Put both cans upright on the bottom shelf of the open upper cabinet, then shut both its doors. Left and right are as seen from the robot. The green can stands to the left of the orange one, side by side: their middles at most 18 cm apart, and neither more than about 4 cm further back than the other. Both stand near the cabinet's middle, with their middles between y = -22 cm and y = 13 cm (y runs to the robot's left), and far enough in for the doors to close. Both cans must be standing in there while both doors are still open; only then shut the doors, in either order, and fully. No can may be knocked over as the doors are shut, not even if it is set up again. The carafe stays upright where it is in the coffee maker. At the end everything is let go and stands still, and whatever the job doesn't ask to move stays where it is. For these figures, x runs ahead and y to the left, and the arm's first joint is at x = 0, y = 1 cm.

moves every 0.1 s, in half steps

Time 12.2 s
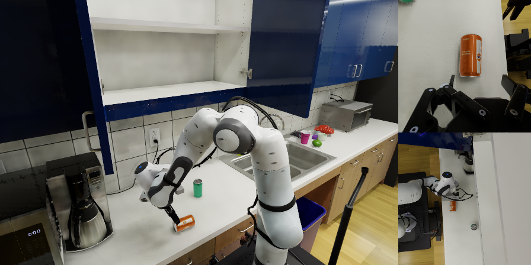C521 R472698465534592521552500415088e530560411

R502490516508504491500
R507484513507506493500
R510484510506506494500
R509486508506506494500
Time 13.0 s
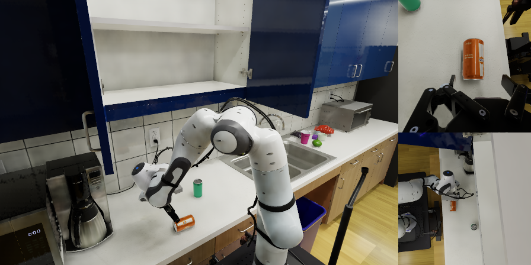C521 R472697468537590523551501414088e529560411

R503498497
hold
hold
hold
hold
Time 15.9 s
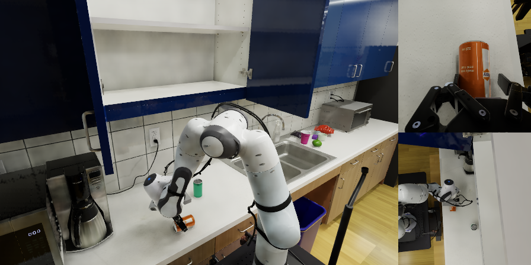C521 R481714471536591521549501413076e522565415

R493510510500500500460
R494506509500500500460
R496504504500500500460
R497504503499500499460
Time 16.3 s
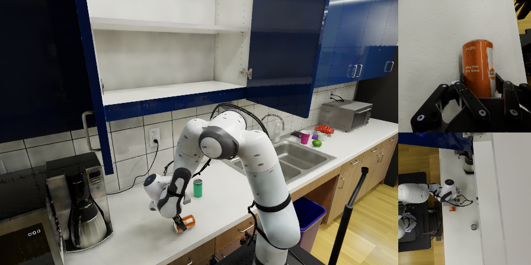C521 R480715472536591521549501413059e521566415

R499504501499500499460
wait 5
R501504499
R501504499
R501504499
R501478499
R501454499
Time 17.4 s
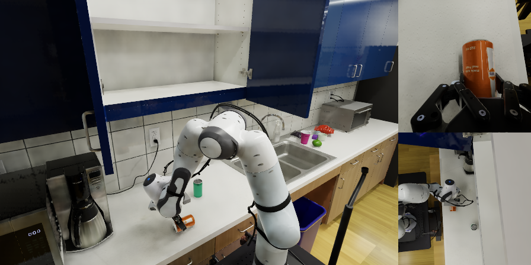C521 R479715472536591521549501413059e522565415

R504402499499504501490
R507350498497506503490
R520312508493518516490
R533292515490530527490
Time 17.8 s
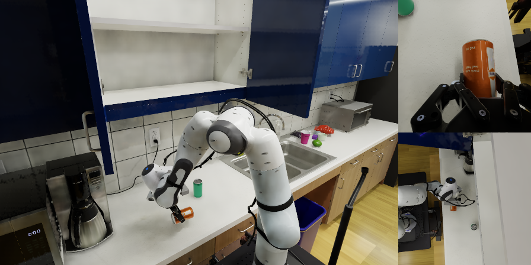C521 R478700475535592520545502411059e530561415

R548306519486540537490
R561328518484546543490
R567350509484548545490
R564364503485548547490
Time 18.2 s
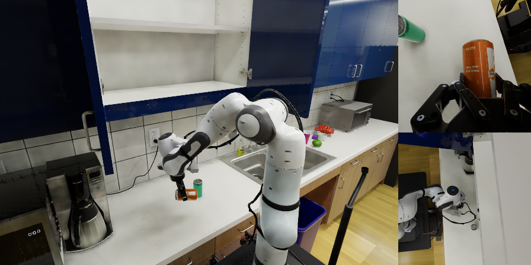C521 R483676484518598509522505403059e553553414

R559370499488548547490
R554372496489548548490
R551372496492550548490
R548372497495550548490
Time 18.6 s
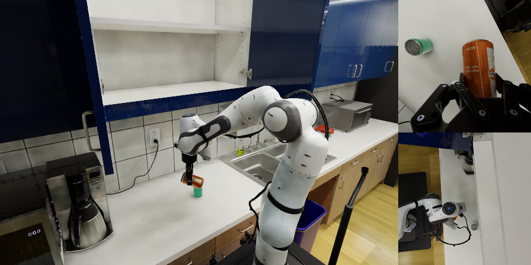C521 R490658491497600505497505400059e573551410

R548374497499552550490
R547374498502552549490
R542376499506552551490
R538378504511552552490
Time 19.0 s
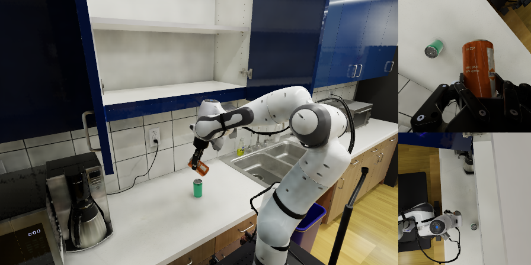C521 R497640497478597512470505405059e590554401

R537380505515550551490
R534380505516550549490
R533380507520550548490
R534380508523550545490
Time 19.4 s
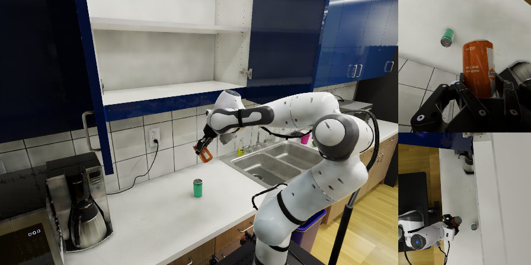C521 R503622503462588529446504416059e601559390

R534380511526550542490
R537382514527550541490
R537364522530548538490
R539348532532544536490
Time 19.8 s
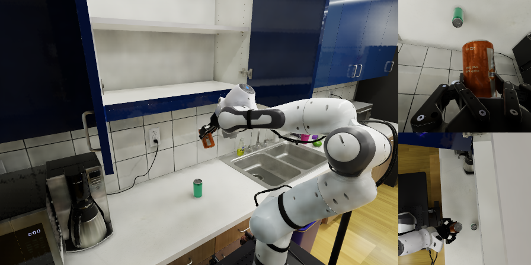C521 R508603509456574551427503432059e604563379

R534330539530536532490
R529316545529526528490
R522306552526516522490
R516300558523510519490
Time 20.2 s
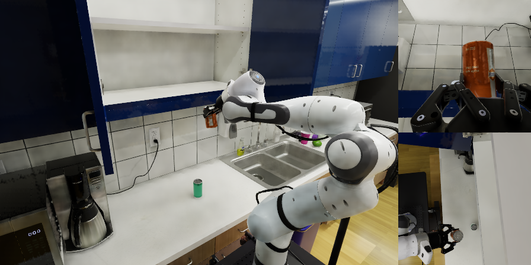C521 R513580515454560565419502441059e602564374

R511300564520506517490
R507304568517504517490
R502324564513500515490
R499342558510498513490
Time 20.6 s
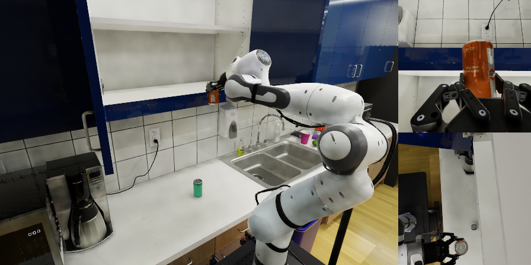C521 R516549525452546575416501445059e599560380

R496376544507496510490
R496402533506496506490
R495440517
R497466506
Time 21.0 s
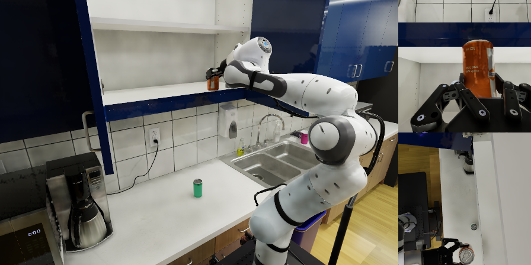C521 R516536531451542577416502446059e596558386

R497482497
R498488493497494503490
R500488492497494503490
R501488490497494503490
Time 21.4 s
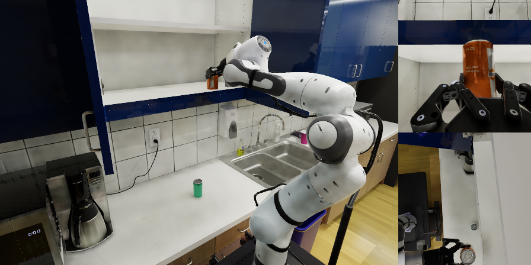C521 R516535532451542576416501446059e596557387

R501490490
R501494490
R501498493
R501500493
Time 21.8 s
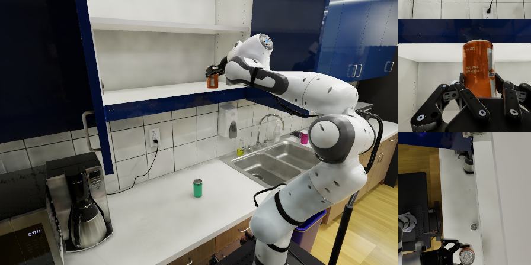C521 R516534531449542575417500444059e597558387

hold
hold
hold
hold
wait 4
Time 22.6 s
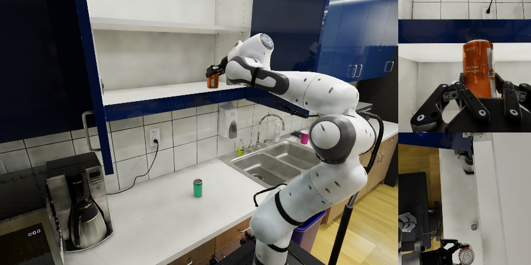C521 R516534530449542575417500444059e597558387

hold
hold
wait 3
R489500517
R476502533
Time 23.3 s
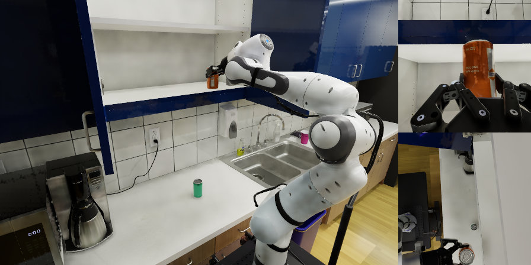C521 R515534531449543575417500444059e597558388

R453504569
R431504603
R414500634
R402496653
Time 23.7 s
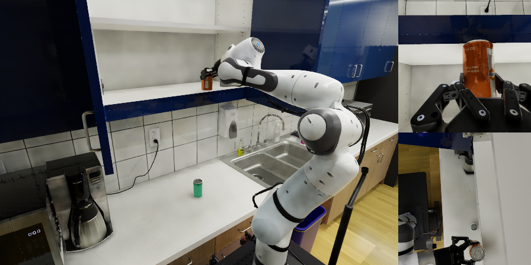C521 R509538538447543573418498442059e593555394

R410498644506504497490
R423500628506506497490
R448506594506506497490
R468512564507506498490
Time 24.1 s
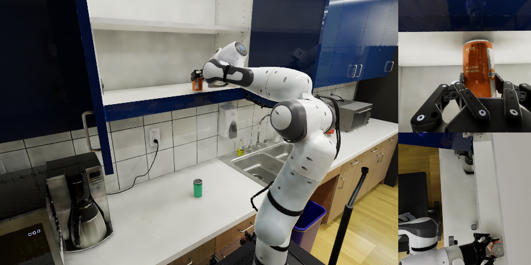C521 R496541555448544574418499443059e578552408

R486506540504504499490
R496506524
R502506518501502499529
R500506517501502499529
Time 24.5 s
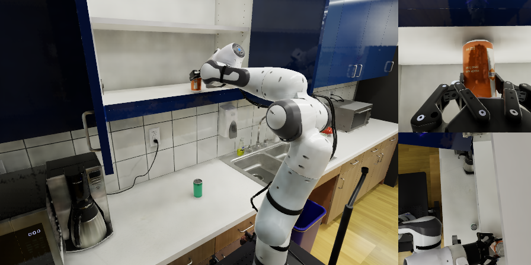C521 R495541557448542574418499443062e576551409

R500504517503502497529
R499504516501502499523
R497502514501502499514
R497500511501502499506
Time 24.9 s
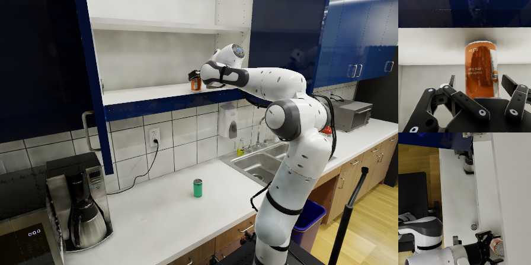C521 R496542558449543575417500444088e576551410

R497498509
R499496504
hold
hold
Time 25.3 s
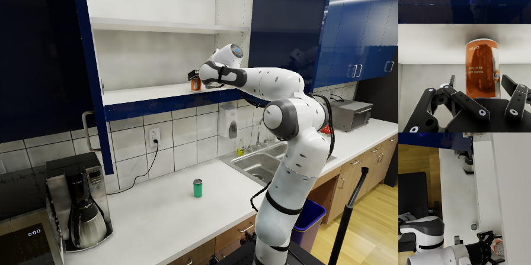C521 R495542560450542575417501444088e574551411

hold
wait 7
R512502479
R525500460
R554498419
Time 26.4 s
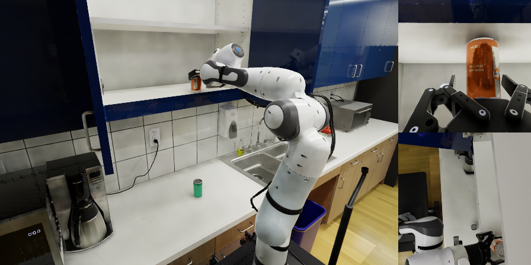C521 R496541559450542576417501444088e576552409

R579498382
R596508350
R602518329494500500500
R586550338493504499500
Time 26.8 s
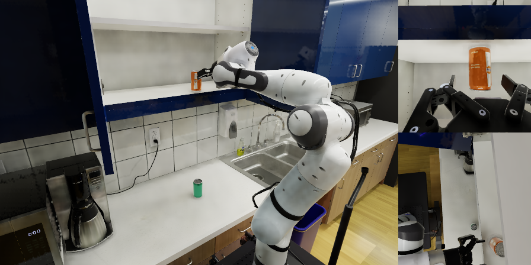C521 R509539543450541576416500445088e588554396

R569578355493510499500
R538624389490518496500
R514660419487526496500
R495686448487532496500
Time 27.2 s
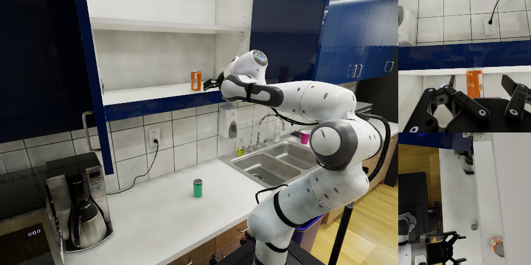C521 R515554528456546577413498451088e594559380

R485698466490536496500
R483704480490538496500
R483702486490540496500
R483698492490540496500
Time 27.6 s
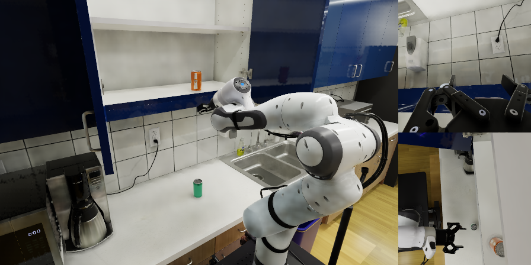C521 R511583525470552580406496467088e582558372

R482694496490540496500
R482682502491538497500
R483672506491534497500
R486656509493532499500
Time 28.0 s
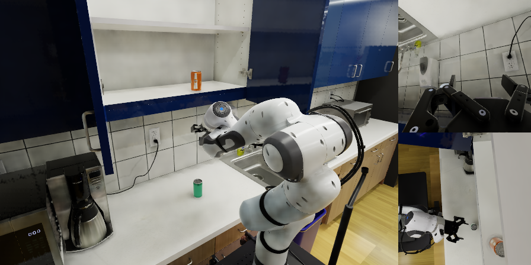C521 R506610524485558580401497485088e563557371

R486646509493530499500
R487638507493528499500
R487634507493526499500
R487632507493526499500
